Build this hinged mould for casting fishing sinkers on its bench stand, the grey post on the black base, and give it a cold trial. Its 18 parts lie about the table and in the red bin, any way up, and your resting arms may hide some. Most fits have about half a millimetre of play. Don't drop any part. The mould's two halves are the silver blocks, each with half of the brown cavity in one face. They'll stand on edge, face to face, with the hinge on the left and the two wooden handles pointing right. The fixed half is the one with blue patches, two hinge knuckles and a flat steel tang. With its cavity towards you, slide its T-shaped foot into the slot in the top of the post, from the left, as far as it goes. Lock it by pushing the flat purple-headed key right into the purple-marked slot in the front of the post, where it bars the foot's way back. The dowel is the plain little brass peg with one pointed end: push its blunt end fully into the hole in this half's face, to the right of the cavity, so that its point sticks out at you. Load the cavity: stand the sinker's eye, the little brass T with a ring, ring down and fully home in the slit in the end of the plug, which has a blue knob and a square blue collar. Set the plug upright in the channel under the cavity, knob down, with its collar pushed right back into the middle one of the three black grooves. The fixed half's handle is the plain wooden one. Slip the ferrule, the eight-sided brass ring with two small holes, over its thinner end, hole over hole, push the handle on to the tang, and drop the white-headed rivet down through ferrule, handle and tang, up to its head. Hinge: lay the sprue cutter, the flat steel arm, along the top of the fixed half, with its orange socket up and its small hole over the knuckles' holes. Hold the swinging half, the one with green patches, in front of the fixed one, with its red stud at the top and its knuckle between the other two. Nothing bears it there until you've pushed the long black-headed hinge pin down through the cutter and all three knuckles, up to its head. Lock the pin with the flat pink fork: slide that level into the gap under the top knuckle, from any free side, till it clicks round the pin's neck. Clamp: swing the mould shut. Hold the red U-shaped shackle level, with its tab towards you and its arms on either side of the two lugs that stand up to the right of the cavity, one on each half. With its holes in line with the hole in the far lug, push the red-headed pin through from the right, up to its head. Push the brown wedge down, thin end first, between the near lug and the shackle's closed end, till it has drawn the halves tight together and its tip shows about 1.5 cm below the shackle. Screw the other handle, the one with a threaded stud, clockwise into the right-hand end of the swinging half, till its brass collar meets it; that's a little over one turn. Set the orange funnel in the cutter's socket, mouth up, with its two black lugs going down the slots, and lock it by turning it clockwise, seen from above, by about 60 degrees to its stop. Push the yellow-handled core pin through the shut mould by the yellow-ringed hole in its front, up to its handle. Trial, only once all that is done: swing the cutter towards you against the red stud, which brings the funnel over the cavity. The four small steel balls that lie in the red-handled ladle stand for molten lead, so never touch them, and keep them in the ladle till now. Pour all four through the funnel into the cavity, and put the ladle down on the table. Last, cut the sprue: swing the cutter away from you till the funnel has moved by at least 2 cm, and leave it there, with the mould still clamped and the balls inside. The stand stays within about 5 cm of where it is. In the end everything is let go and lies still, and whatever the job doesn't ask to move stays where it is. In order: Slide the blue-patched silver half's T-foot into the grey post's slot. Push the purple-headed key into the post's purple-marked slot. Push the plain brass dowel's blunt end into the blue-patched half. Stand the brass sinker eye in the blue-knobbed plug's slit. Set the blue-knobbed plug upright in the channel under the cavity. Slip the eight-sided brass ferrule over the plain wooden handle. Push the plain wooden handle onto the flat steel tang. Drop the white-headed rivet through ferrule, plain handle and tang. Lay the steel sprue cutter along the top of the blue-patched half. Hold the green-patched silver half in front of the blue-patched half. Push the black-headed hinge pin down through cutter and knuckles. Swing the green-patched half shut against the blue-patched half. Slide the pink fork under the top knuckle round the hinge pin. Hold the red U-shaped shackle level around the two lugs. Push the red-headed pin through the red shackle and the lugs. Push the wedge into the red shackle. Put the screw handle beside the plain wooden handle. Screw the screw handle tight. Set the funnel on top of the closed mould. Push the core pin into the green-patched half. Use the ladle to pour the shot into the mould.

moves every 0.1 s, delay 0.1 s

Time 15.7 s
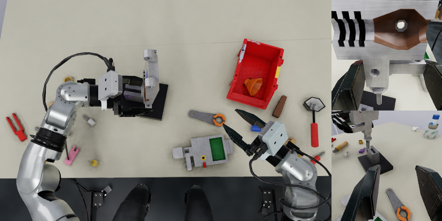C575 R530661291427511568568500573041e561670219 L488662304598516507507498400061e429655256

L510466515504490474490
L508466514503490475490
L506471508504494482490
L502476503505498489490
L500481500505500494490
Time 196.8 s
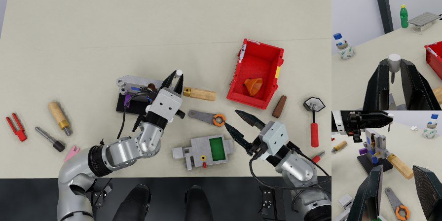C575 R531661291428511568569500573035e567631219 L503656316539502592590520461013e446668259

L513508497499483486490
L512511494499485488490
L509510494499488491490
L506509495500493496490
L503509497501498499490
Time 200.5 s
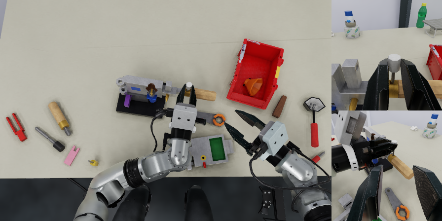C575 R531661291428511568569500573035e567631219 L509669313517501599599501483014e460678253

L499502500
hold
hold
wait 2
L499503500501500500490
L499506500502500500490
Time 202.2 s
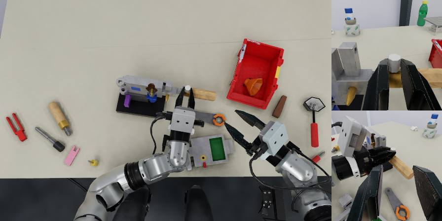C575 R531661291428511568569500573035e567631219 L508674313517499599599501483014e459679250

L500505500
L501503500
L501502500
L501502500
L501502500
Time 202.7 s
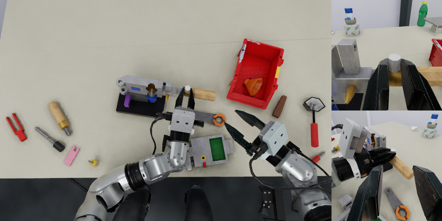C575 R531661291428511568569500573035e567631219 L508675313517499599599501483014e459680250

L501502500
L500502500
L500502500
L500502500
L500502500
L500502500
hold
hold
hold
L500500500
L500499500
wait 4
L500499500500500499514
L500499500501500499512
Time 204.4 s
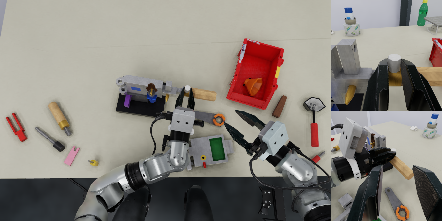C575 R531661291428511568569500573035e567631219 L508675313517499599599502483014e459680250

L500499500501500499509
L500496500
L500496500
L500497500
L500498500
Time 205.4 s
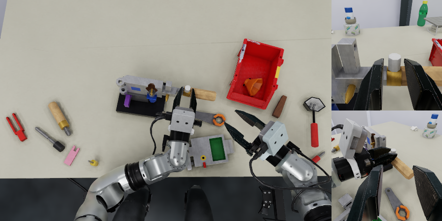C575 R531661291428511568569500573035e567631219 L508675313517499599599501483024e459680250

R501500503514494484510 L494501475499500501500
R500499503515493483500 L489501470497500501500
R500500503515493483500 L477499482491502502500
R500501502515493483500 L469497496486504502500
R500501501510496488500 L476498503488503501500
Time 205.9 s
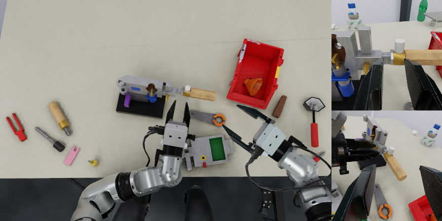C575 R531662292424516563558472576051e567634220 L502675305518505598598502482024e453682247

R499502501510495489500 L479493504489506500500
R499502502512494487500 L478488505489510500500
R499504503514492484500 L467486505489513500500
R500505502513492483500 L466487501489515498500
R500503501509495488500 L476490499492511497500
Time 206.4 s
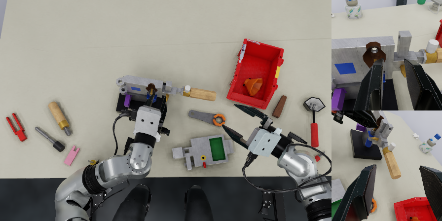C575 R530664293422522559542449575051e568637221 L489672308528521594596502471024e439676248

R500504501509495488500 L476490497493510495500
R499505501510494487500 L472489496493510493500e472485482
R499504502509494490500 L472490497495507495500e476486483
R499507501508494488500 L475482496497508493500
R499509500509492486500 L472478495498509493500
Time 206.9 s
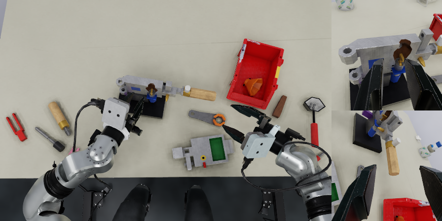C575 R530666293422529555525434571051e568639223 L478669307543528586590493457024e425668242

R499513500510491482500 L469473497500509491500
R499514500511490482500 L474467500502509489500
R499516499510490481500 L475465504505509488500
R499517499510490481500 L473465506507509489500
R500518499509490481500 L469470509509508490500
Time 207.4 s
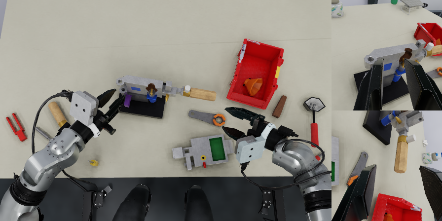C575 R530673293424543549497422563051e568643225 L468660306560522577580482443024e418661235

R500518499509489481500 L464473511511506493500
R501518499508489481500 L459483510511505496500
R501518499508489481500 L455490508511504498500
R502518500508489482500 L454500502510505502500
R502518500508489482500 L454506498510506505500
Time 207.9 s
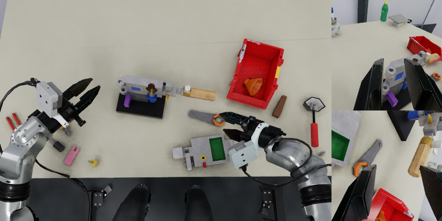C575 R530681292431559542465422551051e567645227 L455654309570507571571483431024e416659233

R502512500505492488500 L467505497507503505500
R502510500505493489500 L470509492505504507500
R502509500505493489500 L473514486503506509500
R501509500505492489500 L471515487502505509500
R501509501507491487500 L481506493502503505500
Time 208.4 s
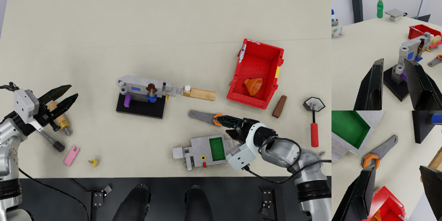C575 R531687292439569539444428540051e567647229 L442660306577508564564495424024e416659231

R502511501508489486500 L489500497
R504512501509488484500 L494495500
R502511501509486484500 L495494500
R503509502509486483500 L495494501
R501508503510485484500 L495494501
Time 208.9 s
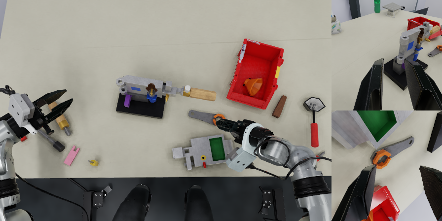C575 R533692292448577537426438525051e566648231 L439662305578511562562498422024e416659231

R501507503510485485500e497506505 L496494501
R501507503510485485500 L498495500
R501503504510484485500 L499496500
R502504503510484485500 L499498500
R500502504510484486500
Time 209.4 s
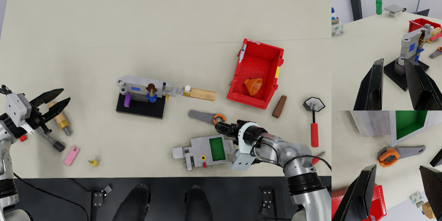C575 R534696293460584537409458497051e565650233 L438661305577510563563498422024e415659231

R500502504510484486500
R499501505509483486500
R499502504509483485500
R499502503509482485500
R499502503509482486500
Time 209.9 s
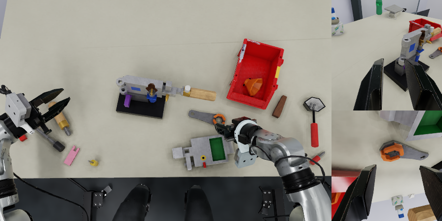C575 R534696295468586540407479471051e564649235 L438661305577510563563498422024e415659231

R499500505509482486500
R500499505509483486500
R500499503506488491500
R500500502503494495500
R500499501501498498500
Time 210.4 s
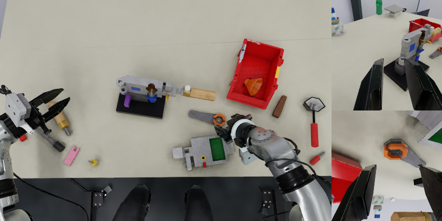C575 R534696296474587542413498450051e564648237 L438661305577510563563498422024e415659231

R499498501
hold
hold
hold
hold
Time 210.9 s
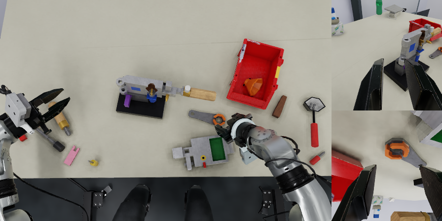C575 R534696296475587542414499449051e564648237 L438661305577510563563498422024e415659231

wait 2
R498507503
R497513505500501500500
R498516506
R500514506500502499500
R501511503e497495506
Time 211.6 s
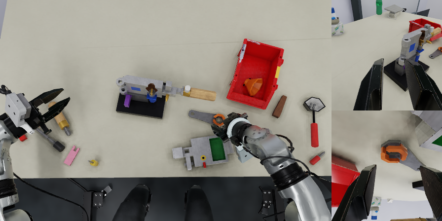C575 R532700298474587542414499448051e563650238 L438661305577510563563498422024e415659231

R501509503e498493506
R500509502
R499512501
R497509503
R499507504
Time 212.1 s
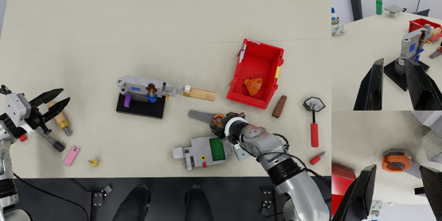C575 R532703299475587542414500449051e562649240 L438661305577510563563498422024e415659231

R501505503e498496504
R501502502e499494503
R501502499
R501503499
hold
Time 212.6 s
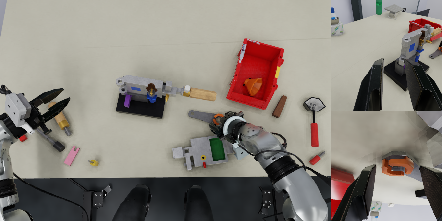C575 R531705300475587542414501448051e561649242 L438661305577510563563498422024e415659231

hold
hold
hold
R500500500500501500469
R500500500499501500469
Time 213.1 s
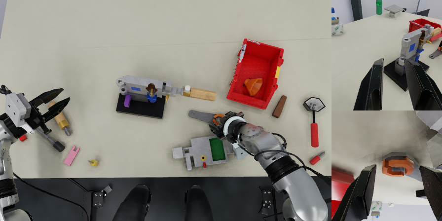C575 R531705300475587542414500449051e561649242 L438661305577510563563498422024e415659231

R500500500499500500481
R500500499499500500488
R500500499500500500487
R500500500500500500487
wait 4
R496478500500499501490
R491456500
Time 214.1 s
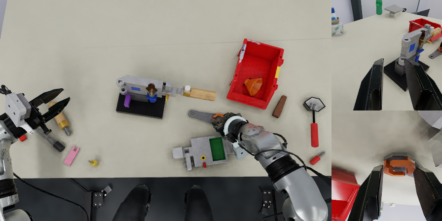C575 R532704300476588542413500450034e561648242 L438661305577510563563498422024e415659231

R479441497499496504490
R469441493497494507490
R466447486495492507490
R464448482495491507490
R458453487495490507490
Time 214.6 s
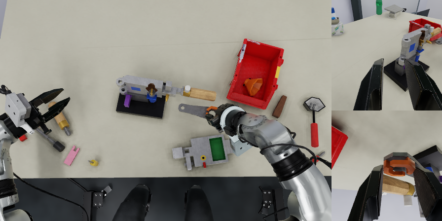C575 R523681299469587538417495444034e559638245 L438661305577510563563498422024e415659231

R452456493494489508490
R455469505495491506490
R464478514497494503490
R470486519498496501490e468483519
R474488524502498498490e466481515
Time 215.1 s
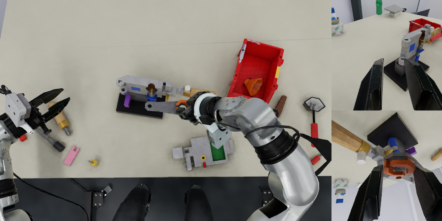C575 R503666299457586527428485432034e549631254 L438661305577510563563498422024e415659231

R475490527504499496490
R478493524504499496490
R481497524506500495490
R485499523507500496490
R484500520507499496490
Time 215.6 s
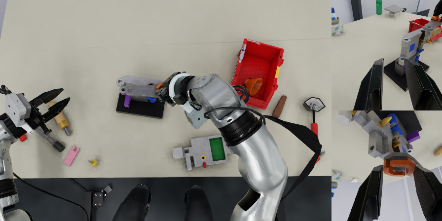C575 R491663308460587529430492429034e534626260 L438661305577510563563498422024e415659231

R488499518507500497490
R492498513505500497490
R495500510504500498490e489493499
R497502508503500499490e492494499
R497505505
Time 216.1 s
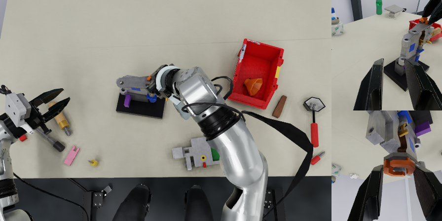C575 R487664314464587533431499428034e526626261 L438661305577510563563498422024e415659231

R497506505
R496505505
R497506505
R499504505
R500501504
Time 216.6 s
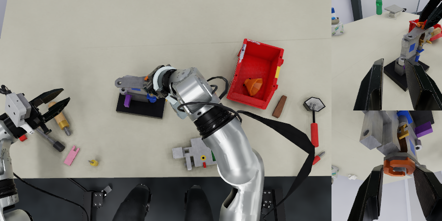C575 R485667315463587533431498428034e525626262 L438661305577510563563498422024e415659231

R501499503
R501499503
R501499502
R501499502
R500498502
R501498502
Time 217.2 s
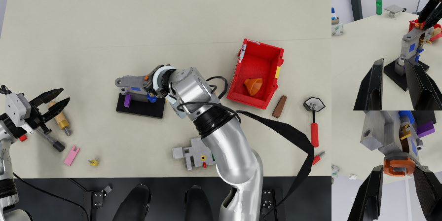C575 R485668315463587534431499428034e524627262 L438661305577510563563498422024e415659231

R500498501
R499498500
hold
hold
hold
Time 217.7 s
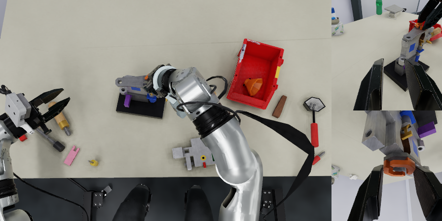C575 R485668315464587534431499428034e524627262 L438661305577510563563498422024e415659231

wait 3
R500500501e500500500
R500501501500502500490e501501500
R500502502e501502501
R500502501e501502500
R500504499
R502504499
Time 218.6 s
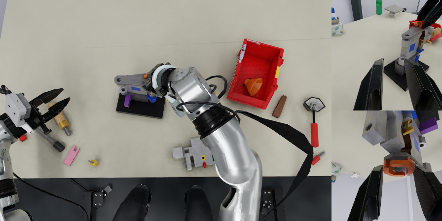C575 R485667316464586536430500429034e524627262 L438661305577510563563498422024e415659231

R501504499
R501504500
R501503500
R501503500
hold
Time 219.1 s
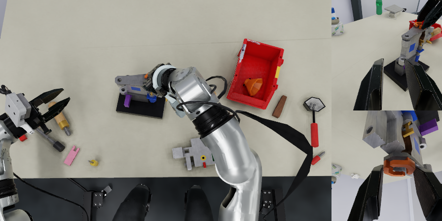C575 R485667316464586535429499429034e524627262 L438661305577510563563498422024e415659231

hold
hold
hold
R500500500501500500514
R500500500501500500512
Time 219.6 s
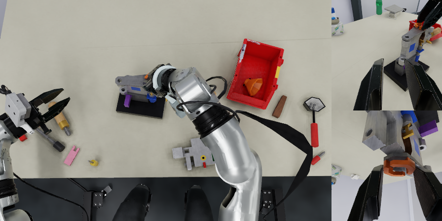C575 R485668316464587535429500429035e524627262 L438661305577510563563498422024e415659231

R499499500500500501509
hold
hold
hold
hold
